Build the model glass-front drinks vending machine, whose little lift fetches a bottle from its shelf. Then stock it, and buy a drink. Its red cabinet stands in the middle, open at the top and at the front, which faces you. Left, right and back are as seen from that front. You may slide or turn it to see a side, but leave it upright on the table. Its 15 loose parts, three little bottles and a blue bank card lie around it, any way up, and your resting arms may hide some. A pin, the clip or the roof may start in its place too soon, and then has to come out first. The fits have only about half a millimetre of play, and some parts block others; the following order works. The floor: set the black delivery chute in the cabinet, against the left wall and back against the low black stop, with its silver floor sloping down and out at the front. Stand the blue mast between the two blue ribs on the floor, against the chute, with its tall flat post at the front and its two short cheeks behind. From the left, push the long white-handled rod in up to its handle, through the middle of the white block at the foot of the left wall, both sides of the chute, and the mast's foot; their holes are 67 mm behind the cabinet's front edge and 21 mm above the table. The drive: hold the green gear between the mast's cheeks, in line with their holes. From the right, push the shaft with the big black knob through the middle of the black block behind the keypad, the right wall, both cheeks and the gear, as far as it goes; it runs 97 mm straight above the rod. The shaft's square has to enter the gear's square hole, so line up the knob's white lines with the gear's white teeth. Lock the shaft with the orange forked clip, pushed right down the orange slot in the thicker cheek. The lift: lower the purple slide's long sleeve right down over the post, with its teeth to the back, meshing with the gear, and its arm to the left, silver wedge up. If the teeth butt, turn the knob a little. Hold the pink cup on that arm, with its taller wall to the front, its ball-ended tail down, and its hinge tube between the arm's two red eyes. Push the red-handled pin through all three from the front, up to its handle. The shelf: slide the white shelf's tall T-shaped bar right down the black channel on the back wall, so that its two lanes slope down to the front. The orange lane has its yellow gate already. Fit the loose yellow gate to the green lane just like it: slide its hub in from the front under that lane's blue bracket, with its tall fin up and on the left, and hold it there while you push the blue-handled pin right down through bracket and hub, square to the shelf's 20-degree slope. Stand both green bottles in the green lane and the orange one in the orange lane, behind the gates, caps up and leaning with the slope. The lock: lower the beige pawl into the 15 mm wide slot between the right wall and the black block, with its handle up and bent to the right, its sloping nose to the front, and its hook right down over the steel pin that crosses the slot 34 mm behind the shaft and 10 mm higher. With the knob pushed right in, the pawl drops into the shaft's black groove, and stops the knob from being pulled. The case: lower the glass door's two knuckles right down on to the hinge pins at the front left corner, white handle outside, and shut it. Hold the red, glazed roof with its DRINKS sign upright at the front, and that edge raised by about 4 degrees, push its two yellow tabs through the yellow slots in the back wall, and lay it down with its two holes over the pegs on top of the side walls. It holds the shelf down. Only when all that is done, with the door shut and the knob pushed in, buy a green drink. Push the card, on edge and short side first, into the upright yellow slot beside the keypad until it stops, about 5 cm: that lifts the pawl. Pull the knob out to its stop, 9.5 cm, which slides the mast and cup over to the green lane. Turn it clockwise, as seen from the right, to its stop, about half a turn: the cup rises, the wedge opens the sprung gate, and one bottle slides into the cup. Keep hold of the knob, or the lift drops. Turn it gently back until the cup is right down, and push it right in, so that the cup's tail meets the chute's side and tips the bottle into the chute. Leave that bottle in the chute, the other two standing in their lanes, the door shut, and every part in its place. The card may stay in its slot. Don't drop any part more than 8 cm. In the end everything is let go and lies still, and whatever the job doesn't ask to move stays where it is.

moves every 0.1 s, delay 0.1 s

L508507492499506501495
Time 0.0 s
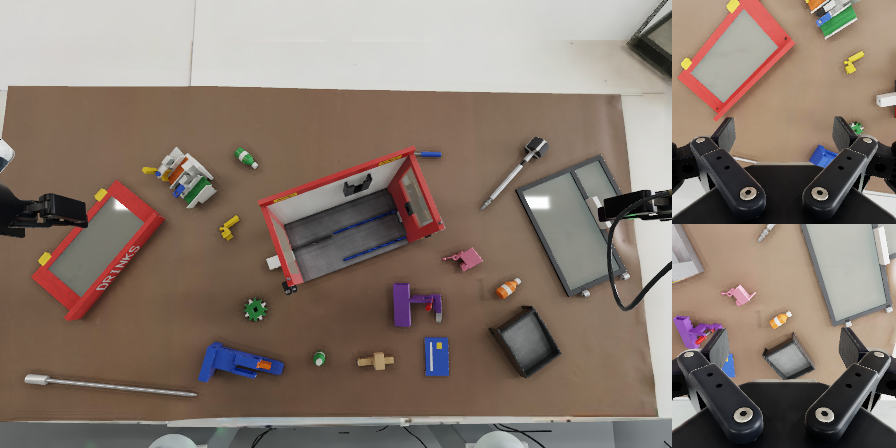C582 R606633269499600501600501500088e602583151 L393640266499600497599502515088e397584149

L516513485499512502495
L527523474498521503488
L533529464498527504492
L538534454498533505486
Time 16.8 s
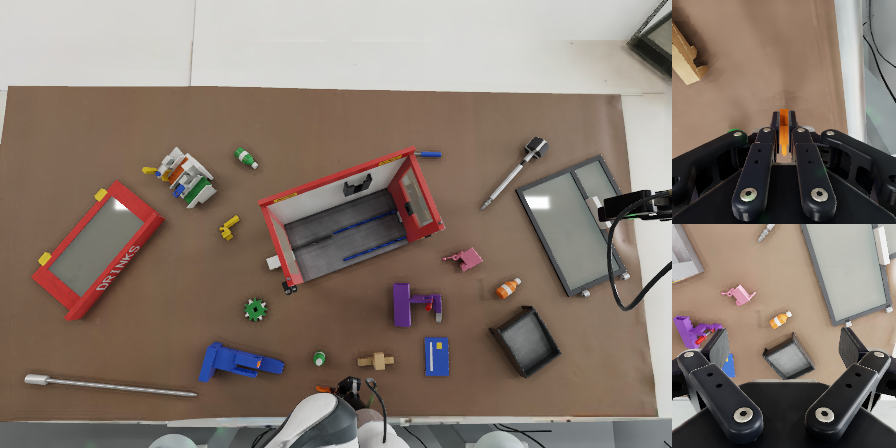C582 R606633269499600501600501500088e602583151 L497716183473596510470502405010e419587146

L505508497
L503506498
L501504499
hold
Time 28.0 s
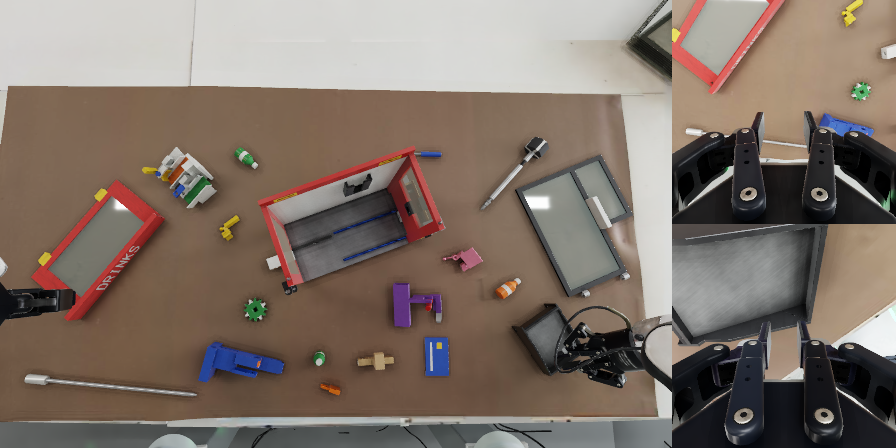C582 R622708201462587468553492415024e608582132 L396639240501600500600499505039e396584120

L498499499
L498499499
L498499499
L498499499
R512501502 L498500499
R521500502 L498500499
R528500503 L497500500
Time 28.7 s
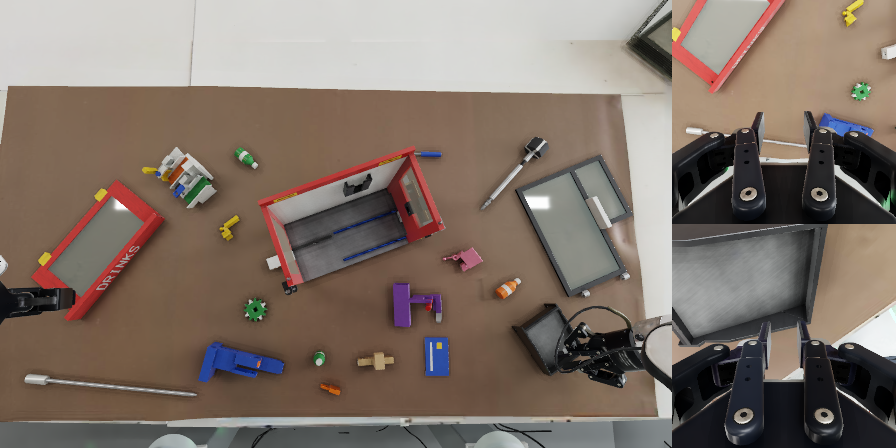C582 R622708201462587469552492415024e608582132 L396639240501600500600499506039e396584121

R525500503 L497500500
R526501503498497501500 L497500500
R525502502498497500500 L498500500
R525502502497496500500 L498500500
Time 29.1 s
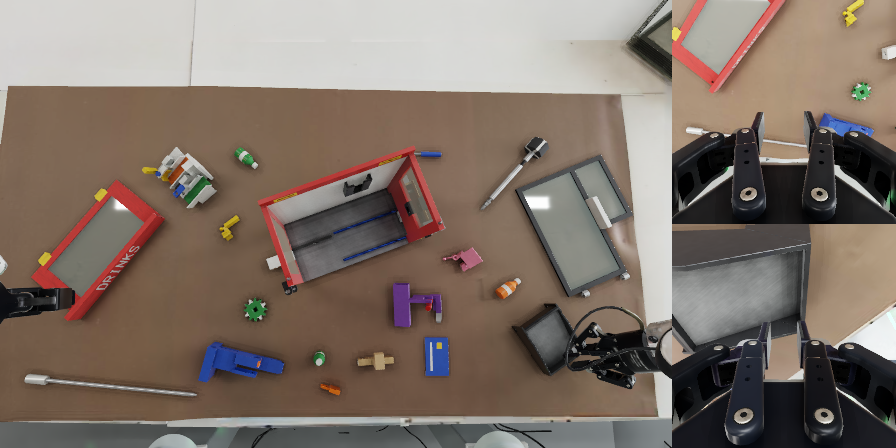C582 R627707202460587471550494413024e608582133 L396639240501600500600500506039e396584121

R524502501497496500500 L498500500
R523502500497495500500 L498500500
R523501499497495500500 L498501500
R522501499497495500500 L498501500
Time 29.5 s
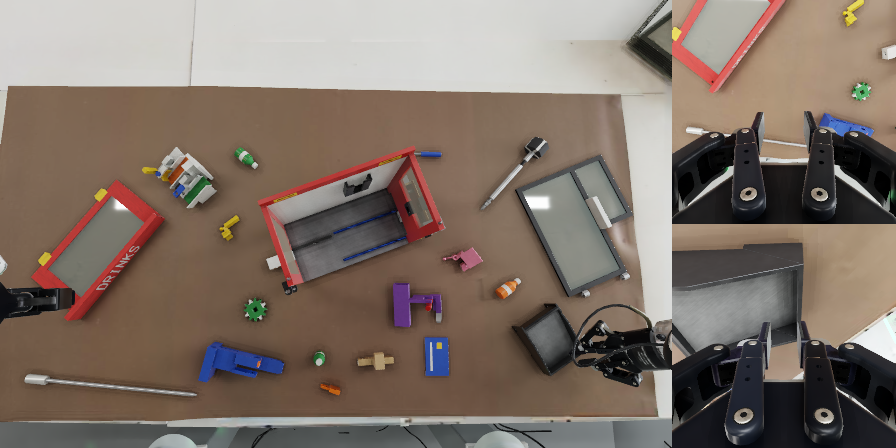C582 R630707203460587472549494413024e609582135 L396639240500600500600500506039e396584121

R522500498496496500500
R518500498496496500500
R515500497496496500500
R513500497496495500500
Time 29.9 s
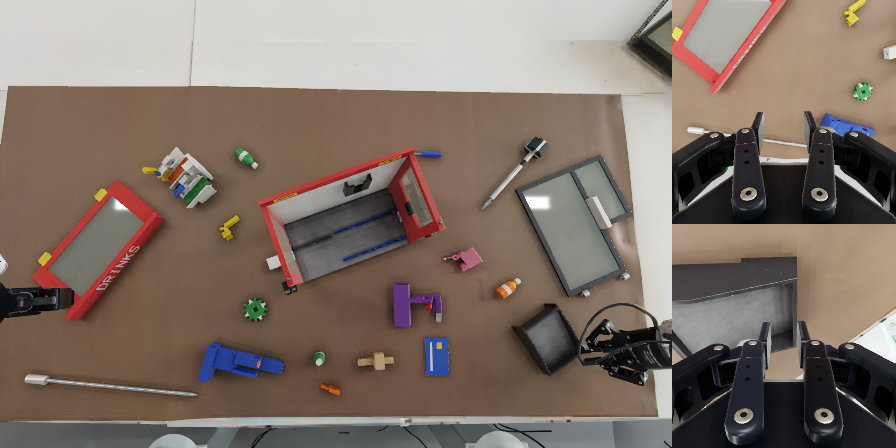C582 R633708203460587472549494413024e609582136 L395639240500600500600500506039e396584121

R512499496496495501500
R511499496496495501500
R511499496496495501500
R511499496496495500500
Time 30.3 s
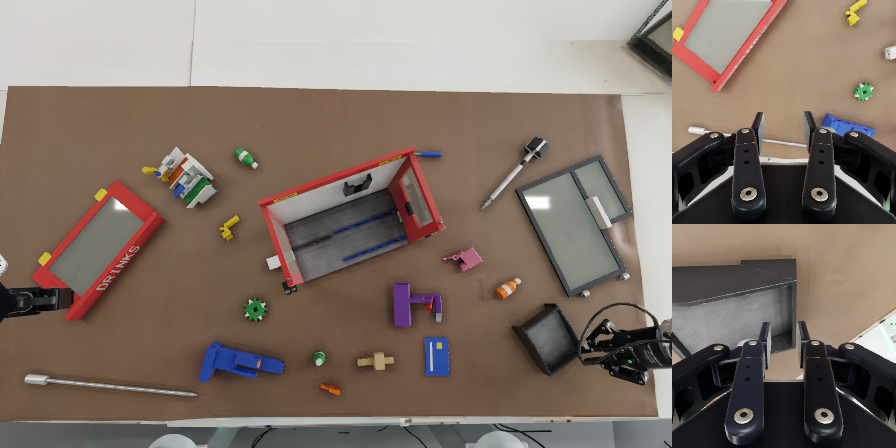C582 R634708203460587472549494413024e609582137 L395639240499600500600501506039e396584121

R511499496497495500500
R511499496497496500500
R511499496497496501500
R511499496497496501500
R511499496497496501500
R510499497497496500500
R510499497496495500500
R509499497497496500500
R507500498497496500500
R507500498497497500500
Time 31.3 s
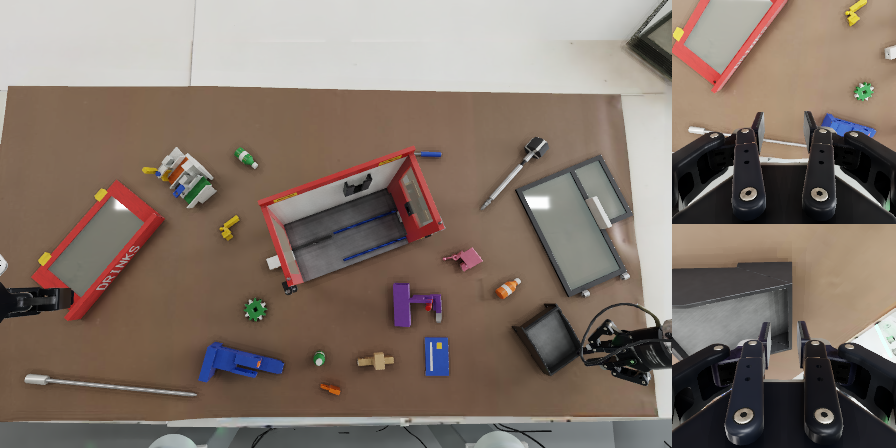C582 R635708203461587471550494414024e610582138 L395639240499600500600501506039e396584121

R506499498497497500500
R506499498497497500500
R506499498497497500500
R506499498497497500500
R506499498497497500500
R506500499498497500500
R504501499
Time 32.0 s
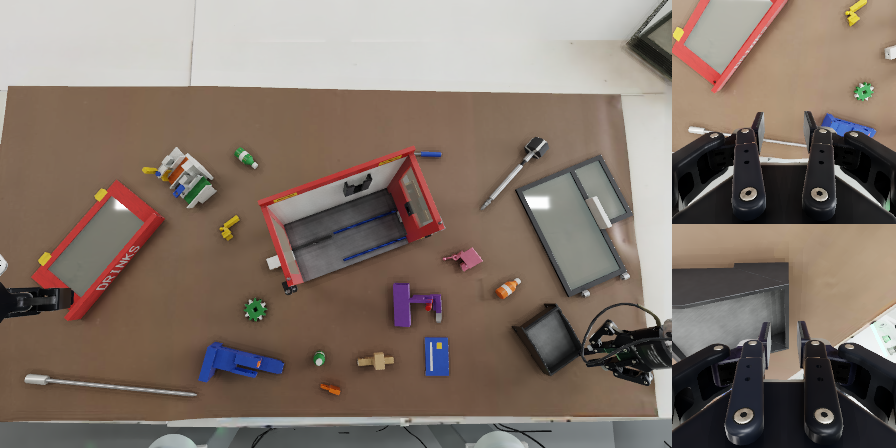C582 R635707202461587469551492414024e610582138 L395639240499600500600501506039e396584121

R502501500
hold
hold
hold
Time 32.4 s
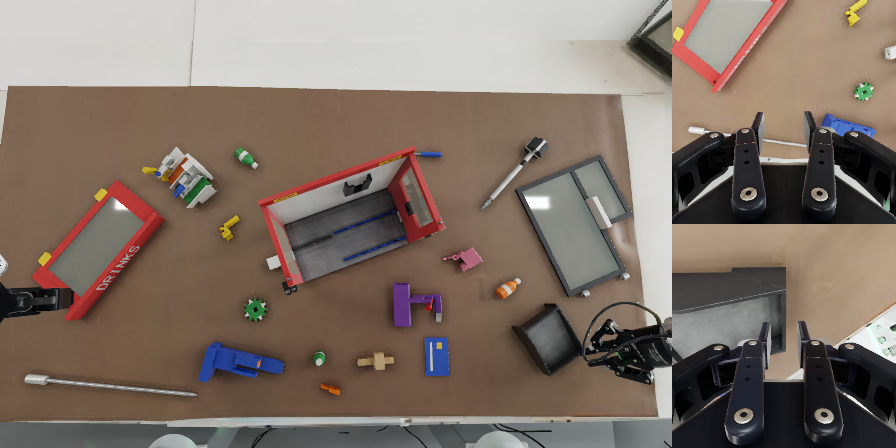C582 R636708202461586468552492415024e610582140 L395639240499600500600501506039e396584121

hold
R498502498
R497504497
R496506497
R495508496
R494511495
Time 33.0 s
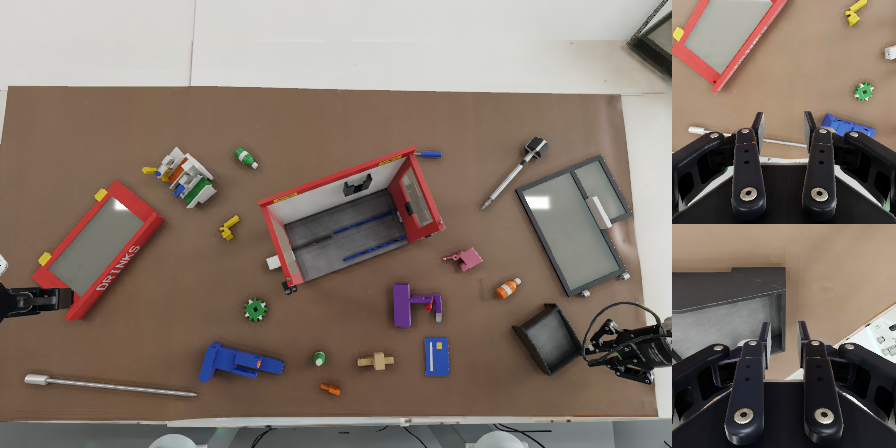C582 R636708202462586467553492415024e610582140 L395639240499600500600501506039e396584121

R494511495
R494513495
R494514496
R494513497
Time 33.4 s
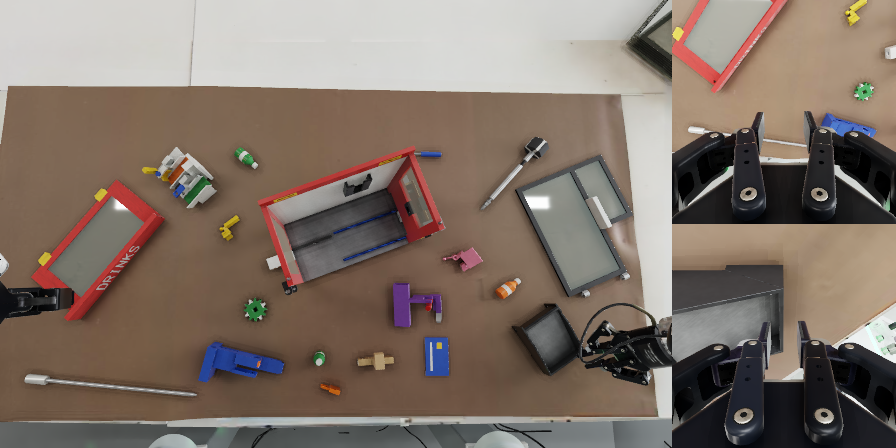C582 R635709201461586466553491416024e610582141 L395639240499600500600501506039e396584121

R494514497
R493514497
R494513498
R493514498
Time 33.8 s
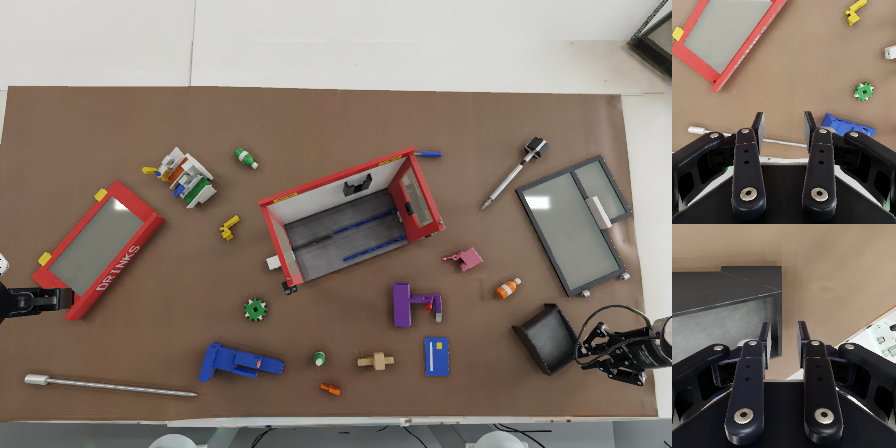C582 R634712200461586466553490416024e610582141 L395639240499600500600501506039e396584121

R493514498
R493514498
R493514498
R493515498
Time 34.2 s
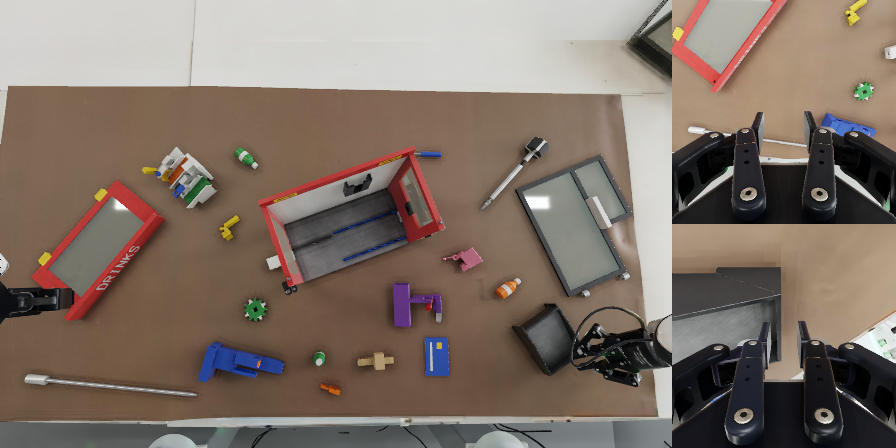C582 R634714199462586465554490416024e610582142 L395639240499600500600501506039e396584121

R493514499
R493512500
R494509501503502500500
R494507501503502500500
